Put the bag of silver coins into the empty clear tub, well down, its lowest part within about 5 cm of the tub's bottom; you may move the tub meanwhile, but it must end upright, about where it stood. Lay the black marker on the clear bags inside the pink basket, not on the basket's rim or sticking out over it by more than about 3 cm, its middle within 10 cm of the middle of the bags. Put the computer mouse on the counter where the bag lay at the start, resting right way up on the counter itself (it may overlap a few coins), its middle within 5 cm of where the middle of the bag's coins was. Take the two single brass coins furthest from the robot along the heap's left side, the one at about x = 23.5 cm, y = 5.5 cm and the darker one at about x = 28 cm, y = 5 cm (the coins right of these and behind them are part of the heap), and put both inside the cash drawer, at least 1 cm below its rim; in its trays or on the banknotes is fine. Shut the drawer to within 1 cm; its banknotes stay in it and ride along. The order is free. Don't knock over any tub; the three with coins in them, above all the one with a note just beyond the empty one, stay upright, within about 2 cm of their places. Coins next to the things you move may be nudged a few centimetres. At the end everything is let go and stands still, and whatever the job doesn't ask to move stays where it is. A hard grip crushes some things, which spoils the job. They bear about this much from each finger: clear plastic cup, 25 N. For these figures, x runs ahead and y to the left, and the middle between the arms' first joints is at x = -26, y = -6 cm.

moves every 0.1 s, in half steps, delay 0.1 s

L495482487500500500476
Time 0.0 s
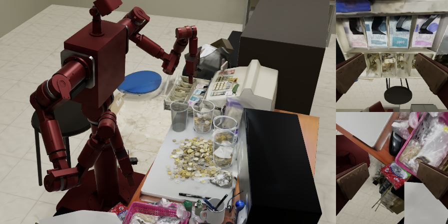C535 R463784544522597493532486406074e410771532 L535780740502600501470502405074e510762777

L493458468498500499476
L492452463498502499470e539464474
L491452461498502499475e540456485
L497472476498502499493
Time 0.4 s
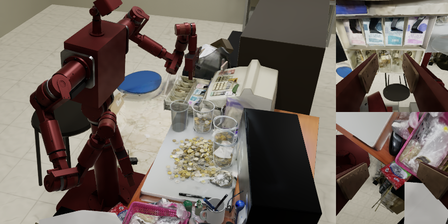C535 R463784544522597493532486406074e410771532 L533773735501600502470502405032e515758772

L504490491
L502496494
L502496494
L503496495
L502496497
L500498497
hold
L502500487498498499500e503498492
L505502452501492498500e509492470
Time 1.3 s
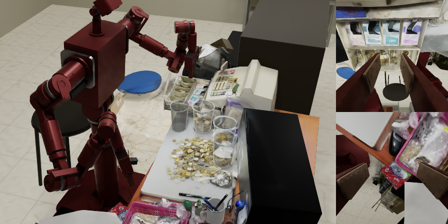C535 R463784544522597493532486406074e410771532 L533771733502600501470502405028e518755770

L508506410502486497500e517482438
L508506373503482492500e521474412
L506506344505478489500e520462389
L502504332507476480500e514450374
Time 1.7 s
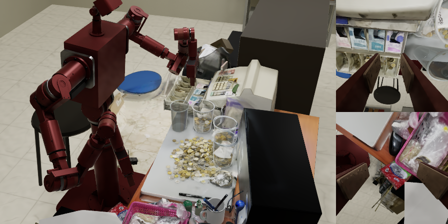C535 R463784544522597493532486406074e410771532 L534772711506600504482505402028e520750756

L499500330504474471500e504444370
L497498336502476462500e492438374
L501492348500476458500e483436380
L502486366496480458500e474440393
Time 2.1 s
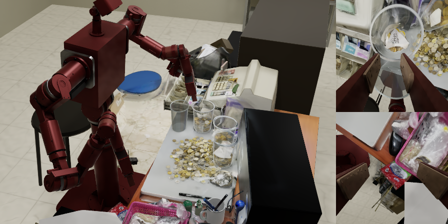C535 R463784544522597493532486406074e410771532 L535773675527596510505509401028e521739730

L500482390492484460500e471450413
L502482418492490467500e474460437
L501488454495496479500e484478464
L498494482497498493500e493492485
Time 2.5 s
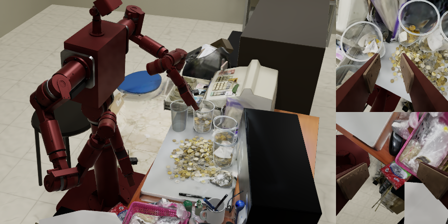C535 R463784544522597493532486406074e410771532 L535770654550586510517501402028e516729713

L498498496
hold
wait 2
L501514498500498500500e497504498
L507552493502490501500e487518493
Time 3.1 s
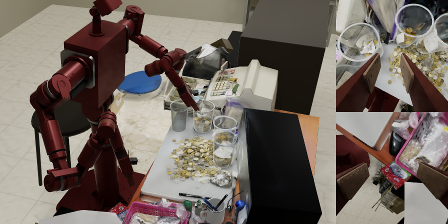C535 R463784544522597493532486406074e410771532 L536770653552585510519500402028e514729711

L515596493503480502500e475532487
L521626498503474502500e467544484
L524640505502474497500e460550484
L524638515503476492500e456550483
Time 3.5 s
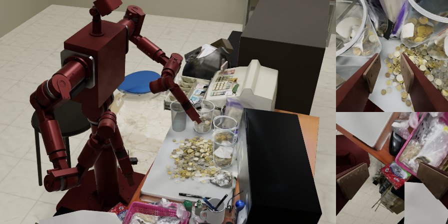C535 R463784544522597493532486406074e410771532 L540791652549585520534502406028e509735708

L528618520503478492500e457542484
L522590521501484491500e464534489
L512552514500492493500e479522495
L504520505e491508499
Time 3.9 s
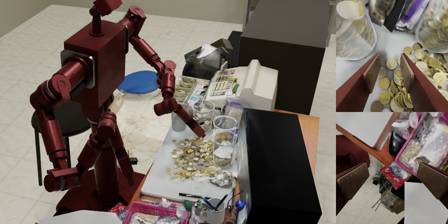C535 R463784544522597493532486406074e410771532 L545814656551581528547501412028e501743706

hold
hold
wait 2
L501502498500500500495
L503504495500500500495
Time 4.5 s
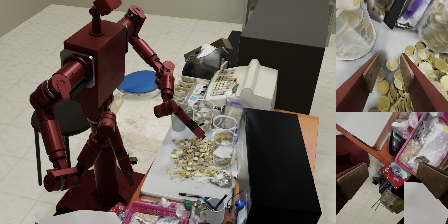C535 R463784544522597493532486406074e410771532 L545815656552581529548500412027e500744705

L501508496500500500491
L498510499500500500491
L500510500500500500491
L500508500500500500492e505490496
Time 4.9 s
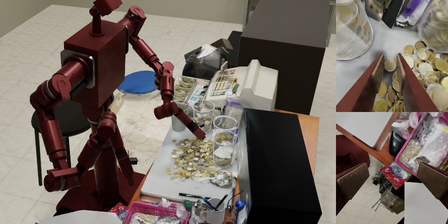C535 R463784544522597493532486406074e410771532 L546816656552581529548500412014e499744704

L500504507500500500494e512490504
L502500511499498502495
L502502514
L501502513502496501500
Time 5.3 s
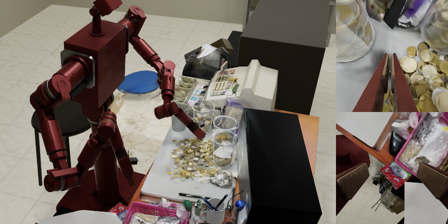C535 R463784544522597493532486406074e410771532 L546817657552580529548500412002e501743705

L501502513502494501500
L497502510500494500500
L499500509
L500502510500496500500e510490503
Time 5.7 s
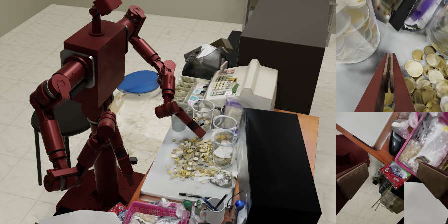C535 R463784544522597493532486406074e410771532 L546817660551580531552501414001e502743706

L500502507e510488500
L501500506
L500494503
L500486500
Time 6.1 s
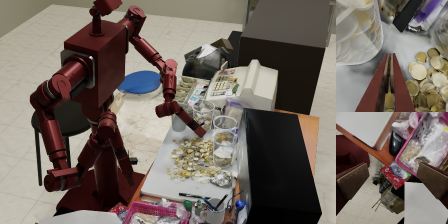C535 R463784544522597493532486406074e410771532 L546817661550581532553501415001e504742707

L501490498500498500505
L502498497500498500505
L499500494
L501502496
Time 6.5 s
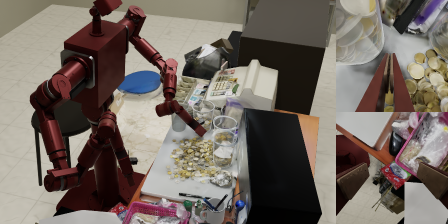C535 R463784544522597493532486406074e410771532 L546815661550581532554501416000e504741707

L501502496
L500500497500500500527
L500500500500500500527e506490499
L500500500500500500505e506490499
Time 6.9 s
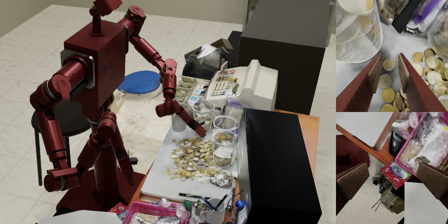C535 R463784544522597493532486406074e410771532 L546816660549581532554501416025e503741706

hold
hold
hold
hold
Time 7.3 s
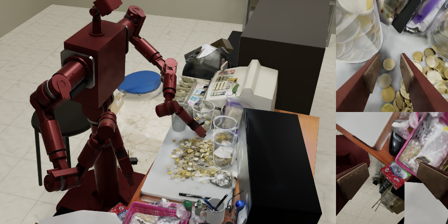C535 R463784544522597493532486406074e410771532 L546816660550581532554501416028e504740706

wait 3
L499502502
L500504503
L499504504
L499504504
L499504504
hold
L500502500
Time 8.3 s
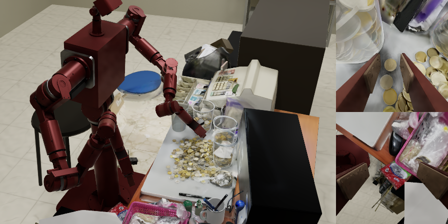C535 R463784544522597493532486406074e410771532 L546816661549581532554501416028e504740706

L500504500
L500504500
L500504500e502492497
L498506499e502492497
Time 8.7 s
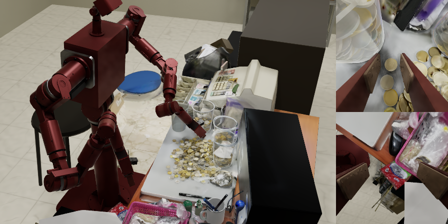C535 R463784544522597493532486406074e410771532 L546817661549581532554501416028e504741706

hold
L500504500
L500500500
L500500500
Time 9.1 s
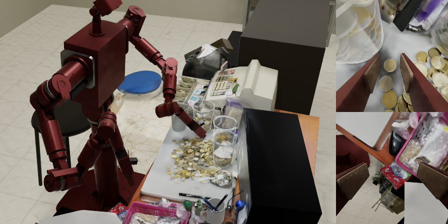C535 R463784544522597493532486406074e410771532 L546817661550580532554500416027e504740706

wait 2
L500502500500500500495
L500502500500500500495
L500500500500500500491
L499500502500500500495
L497502500500500500491
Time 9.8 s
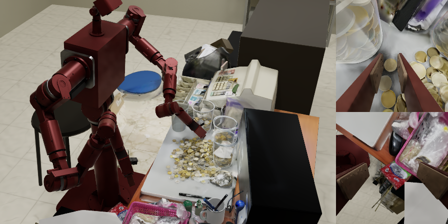C535 R463784544522597493532486406074e410771532 L546817660550581532554500416019e504740706

L500502500500500500495
L500500500500500500492
L499500502500500500495
L499500502500500500495
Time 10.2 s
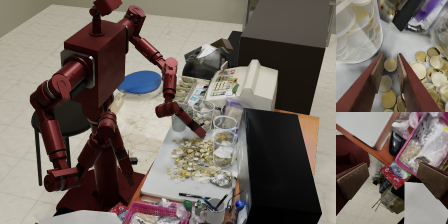C535 R463784544522597493532486406074e410771532 L546817660550580532554500416018e504740706

L500490497500500500495
L500478497500500500506
L494444488
L489414477
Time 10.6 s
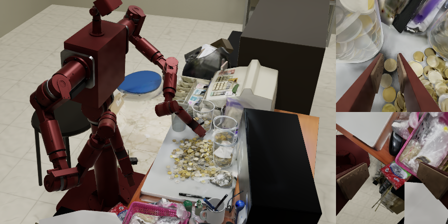C535 R463784544522597493532486406074e410771532 L545814660550581532554500416018e505738706

L490404480500502500500
L489404485499506502500
L487406493497514505500
L488404499497522505500
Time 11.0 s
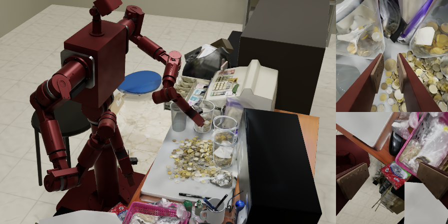C535 R463784544522597493532486406074e410771532 L542794656550582529550500414018e510728706

L487404511495524507500
L488408523497524508500e549446548
L487418542498524506500e548452559
L484428560498522503500
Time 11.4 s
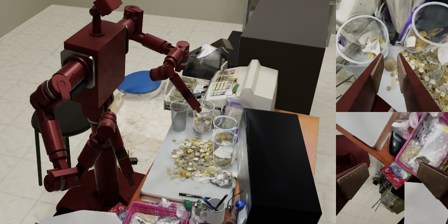C535 R463784544522597493532486406074e410771532 L539774660549585518533501406018e520718715

L483436569498520503500
L485440573498520503500
L493466544499512502500
L500492510
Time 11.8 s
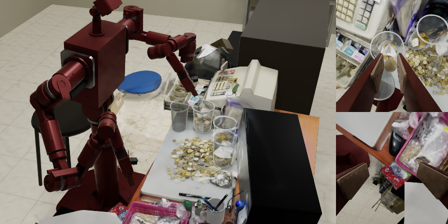C535 R463784544522597493532486406074e410771532 L535761673549587509519500402018e528713729

hold
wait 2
L498504503500500503500e500506503
L493514513501504508500e502526514
L489528526502510518500e502552531
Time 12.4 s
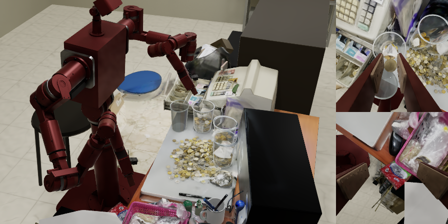C535 R463784544522597493532486406074e410771532 L535761675547588509517501402018e529715731

L485540541503514527500e501574547
L481550558502518531500e493592561
L480556572500518534500e485604576
L483562586500516534500e472608583
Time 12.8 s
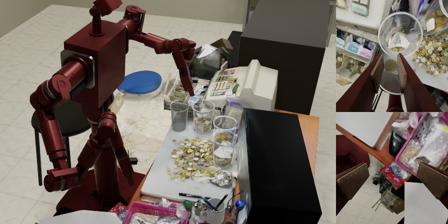C535 R463784544522597493532486406074e410771532 L531770685529595506504505400018e528731742

L479566598497514535500e459608591
L476566609497514532500e448602596
L477560614497512528500e441590593
L475558617500508524500e434576588
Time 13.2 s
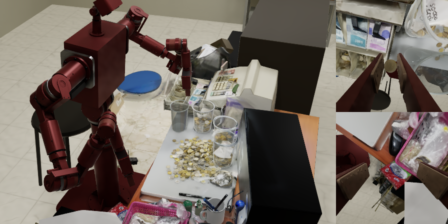C535 R463784544522597493532486406074e410771532 L527783706506600502490502401018e519752761

L475548607500506520500e437560578
L475538593501506516500e445544566
L479528571500504510500e456530552
L489516543e473516530
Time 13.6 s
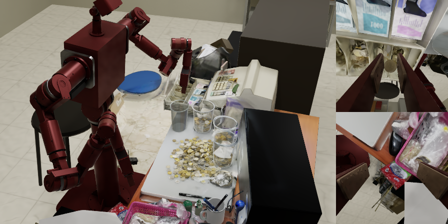C535 R463784544522597493532486406074e410771532 L522792728492600502484500401018e507764776

L496506517e490506510
hold
hold
hold
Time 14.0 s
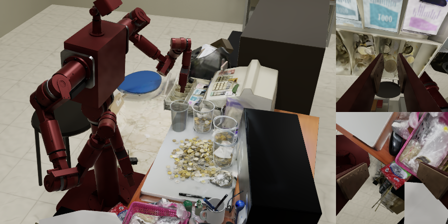C535 R463784544522597493532486406074e410771532 L521794731491600502483500401018e503766780

hold
L498524499500500503500e489506509
L498572499e467516528
L499582502e462518532
L499540502e480510515
L499508502
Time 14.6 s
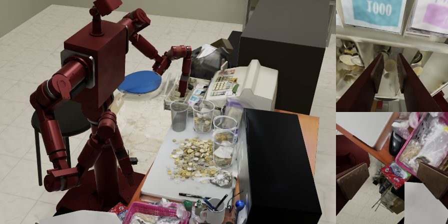C535 R463784544522597493532486406074e410771532 L521805731490600502483500401018e499769784

hold
hold
hold
L502500501501500498514
L500500500501500498507
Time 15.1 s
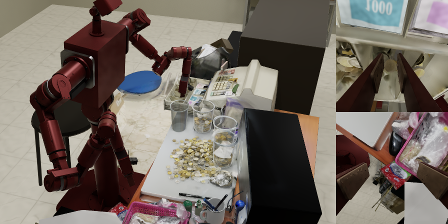C535 R463784544522597493532486406074e410771532 L521806732491600502484500401023e498769784

hold
hold
hold
hold
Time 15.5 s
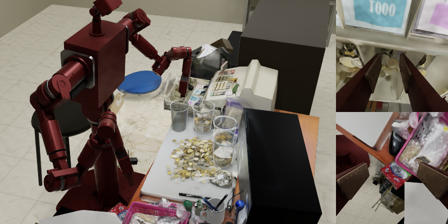C535 R463784544522597493532486406074e410771532 L521806732491600503484501401026e500768783

hold
L502452494
L505406489
L514398470
L515402454
L517400448e575434440
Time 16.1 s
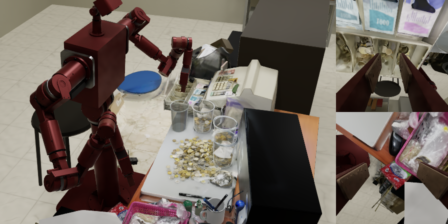C535 R463784544522597493532486406074e410771532 L522788728491600503484502401026e508763774

L519400450e574418455
L513442472
L505484493
hold
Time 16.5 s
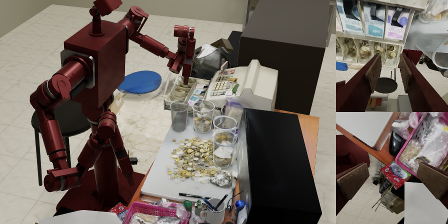C535 R463784544522597493532486406074e410771532 L525773719492600502484500401026e520752764

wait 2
L501502488e500498493
L507504456502494497500e506492467
L513506416504486491500e512480435
L515506383507482483500e514468409
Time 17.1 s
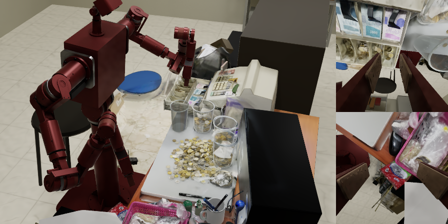C535 R463784544522597493532486406074e410771532 L526774713493600503487503401026e521751759

L519506361509482474500e510456389
L520502349507482466500e501448378
L521496348506480457500e491442375
L523488354502482452500e480438380
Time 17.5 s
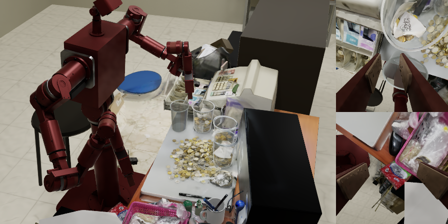C535 R463784544522597493532486406074e410771532 L530775683513599510504509401026e522742736

L521478368497488449500e472442394
L519472391495490452500e470450412
L515472417492494463500e472462436
L508482451495498477500e484478464
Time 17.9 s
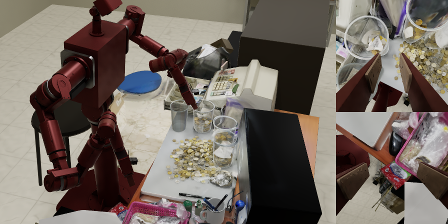C535 R463784544522597493532486406074e410771532 L535771657546588511517503402026e517731716

L501492481499500492500e492490484
L501498496
hold
hold
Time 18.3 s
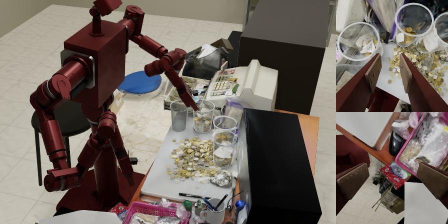C535 R463784544522597493532486406074e410771532 L535769653552585510518500402026e515729711

hold
L504514498501498498500e497504498
L517556490503492495500e486520492
L533604484504488491500e473538486
L545636488504488483500e462550485
L554646497507490476500e454556482
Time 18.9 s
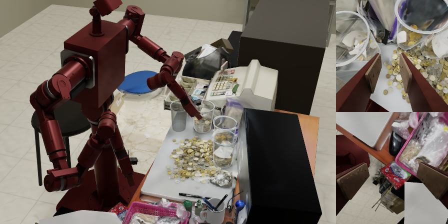C535 R463784544522597493532486406074e410771532 L541785651556581516525502403026e511733709

L556636504508496471500e447556482
L553610506507502473500e450552487
L539578504505506479500e460540491
L525544503502506487500e476524495
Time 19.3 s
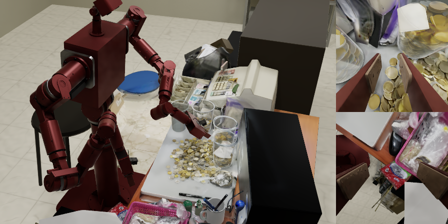C535 R463784544522597493532486406074e410771532 L553811651571568521527501404026e501744706

L507516500e490510500
hold
hold
hold
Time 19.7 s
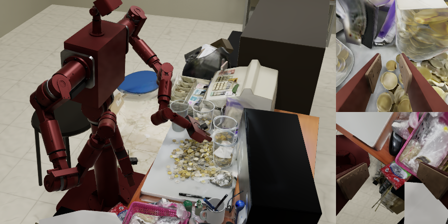C535 R463784544522597493532486406074e410771532 L555814651574564519525501403026e498747705

hold
L503506500500500500495
L508510499500498500495
L506512499500500500491
L500512500500500500491
L500510500500500500492
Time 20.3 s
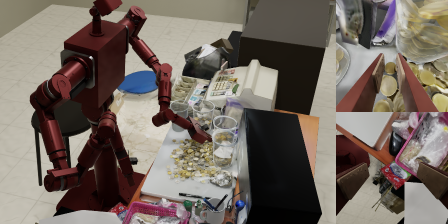C535 R463784544522597493532486406074e410771532 L556816651574564520525500403015e497747705

L498508499500500500493
L496506512501492498495
L493502524501486496500
L489502526501484496500
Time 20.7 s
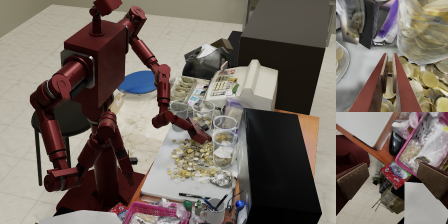C535 R463784544522597493532486406074e410771532 L556816652575562522529500404004e495748703

L486504522502486501500
L484504518498488506500
L484504518498490506500
L484504516497490508500
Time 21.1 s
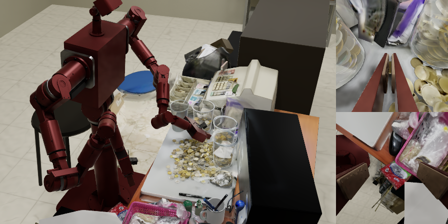C535 R463784544522597493532486406074e410771532 L554816658572562530539500408003e494748703

L485504511496488509500e514484500
L484502508496490509500e514484498
L484502508496492509500
L491504506498494506500
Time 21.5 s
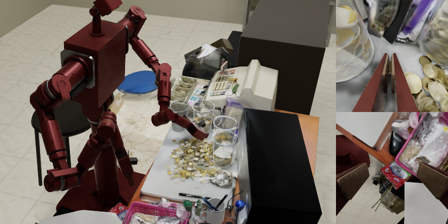C535 R463784544522597493532486406074e410771532 L551816660566567534546500411002e496746703

L492504504498494506500
L488502503497492508500
L486504502496492509500
L487504501494494508500
